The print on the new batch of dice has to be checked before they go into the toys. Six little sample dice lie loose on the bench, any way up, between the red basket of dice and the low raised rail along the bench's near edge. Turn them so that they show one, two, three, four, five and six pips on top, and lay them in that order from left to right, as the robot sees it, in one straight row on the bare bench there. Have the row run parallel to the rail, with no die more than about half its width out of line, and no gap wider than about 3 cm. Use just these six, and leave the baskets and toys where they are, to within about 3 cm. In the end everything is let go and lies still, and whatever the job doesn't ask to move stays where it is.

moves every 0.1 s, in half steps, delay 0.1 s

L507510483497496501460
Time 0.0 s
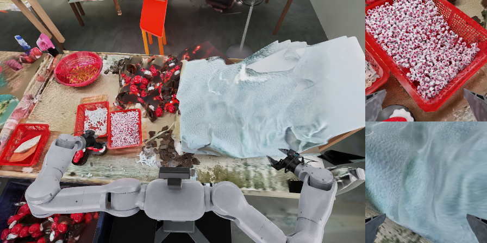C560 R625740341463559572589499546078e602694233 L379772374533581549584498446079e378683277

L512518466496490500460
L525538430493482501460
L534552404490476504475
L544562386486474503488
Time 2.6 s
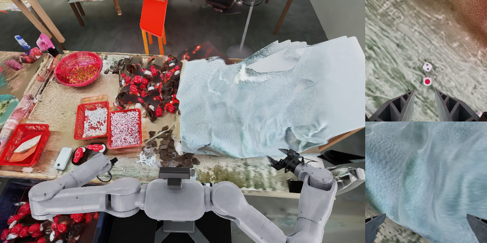C560 R625740341463559572589499546078e602694233 L386808340483597519576500565020e377688276

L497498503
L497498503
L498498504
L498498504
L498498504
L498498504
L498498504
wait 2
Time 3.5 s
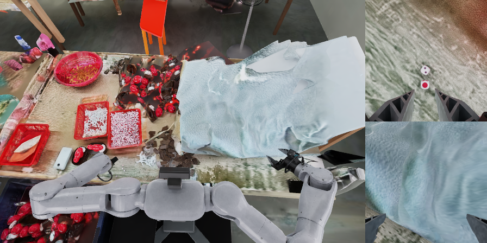C560 R625740341463559572589499546078e602694233 L386808341483597519576500566020e377689277

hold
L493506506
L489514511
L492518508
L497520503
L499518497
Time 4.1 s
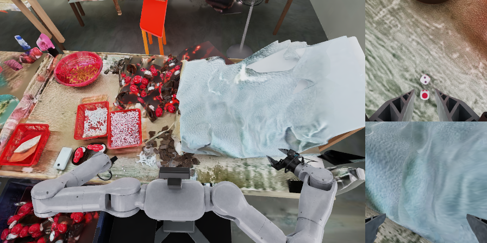C560 R625740341463559572589499546078e602694233 L384810343482596520575500566020e377691279

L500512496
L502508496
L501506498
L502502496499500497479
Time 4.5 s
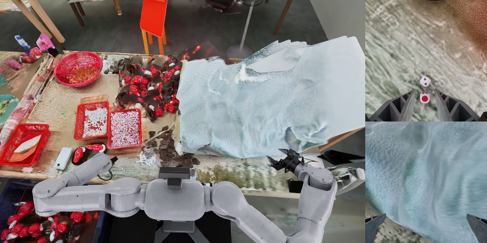C560 R625740341463559572589499546078e602694233 L384812343483596520575500566020e377692279

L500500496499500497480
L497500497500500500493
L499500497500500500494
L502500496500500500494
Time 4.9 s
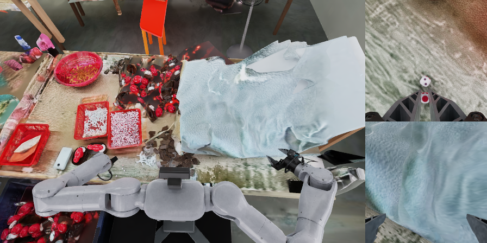C560 R625740341463559572589499546078e602694233 L384812343483597520576500566007e377692279

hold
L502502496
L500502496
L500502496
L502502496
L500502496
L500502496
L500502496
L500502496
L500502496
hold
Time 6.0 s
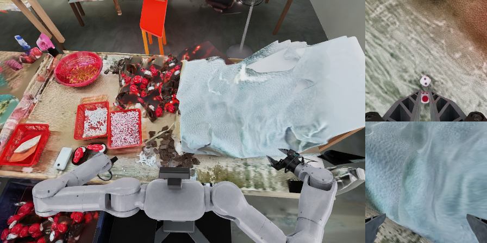C560 R625740341463559572589499546078e602694233 L384812343483597520575500566007e377692279

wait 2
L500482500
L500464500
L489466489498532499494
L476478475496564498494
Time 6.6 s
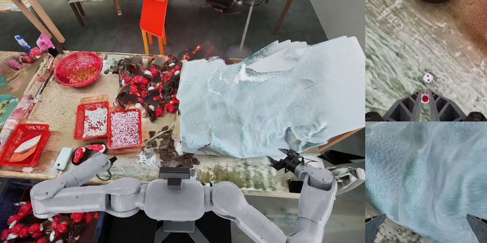C560 R625740341463559572589499546078e602694233 L384808342485597520579500561007e377689277

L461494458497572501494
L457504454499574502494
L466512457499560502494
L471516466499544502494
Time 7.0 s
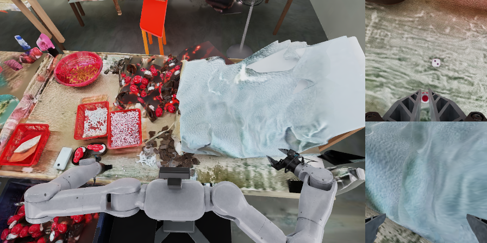C560 R625740341463559572589499546078e602694233 L378807335498597525599499511007e379682273

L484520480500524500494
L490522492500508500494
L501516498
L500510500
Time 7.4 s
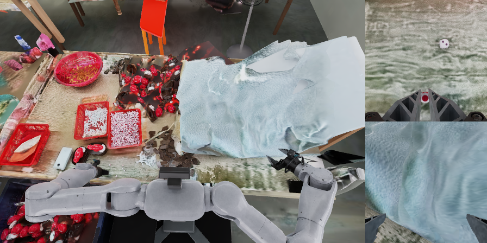C560 R625740341463559572589499546078e602694233 L375811332502597526600500495007e379682274

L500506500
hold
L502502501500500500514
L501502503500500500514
